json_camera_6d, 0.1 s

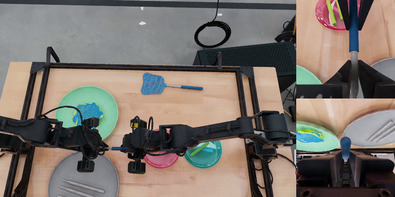R -85 176 890, -73 24 64, -3 92 -39, 12. L -151 174 890, 65 30 69, -3 93 -37, 8. Camera 1021, 1 -37 -93
{"right": {"position": [-0.085, 0.176, 0.890], "rotation": [0.681, 0.299, 0.669, -0.028, 0.922, -0.385], "gripper": 0.012}, "left": {"position": [-0.151, 0.174, 0.890], "rotation": [0.756, -0.223, -0.615, -0.030, 0.928, -0.372], "gripper": 0.008}}

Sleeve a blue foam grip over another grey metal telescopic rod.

{"right": {"position": [-0.087, 0.173, 0.884], "rotation": [0.664, 0.309, 0.681, -0.029, 0.920, -0.390], "gripper": 0.000}, "left": {"position": [-0.148, 0.173, 0.884], "rotation": [0.729, -0.235, -0.643, -0.028, 0.928, -0.372], "gripper": 0.000}}
